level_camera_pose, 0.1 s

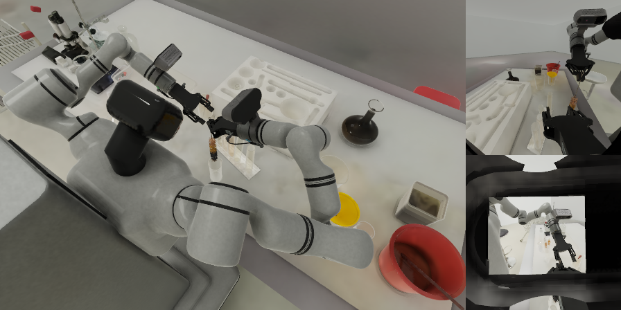R -65 561 470, -67 50 55, 63 -1 78, 3. L -92 628 565, 77 53 -36, -43 0 -91, 55. Camera 902, 0 84 54, 100 0 0
R484640368433550555563499578003 L477657391577553464457500409055

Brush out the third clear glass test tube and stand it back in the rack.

R484648368433550555563500577000 L477657391577553464457500410056
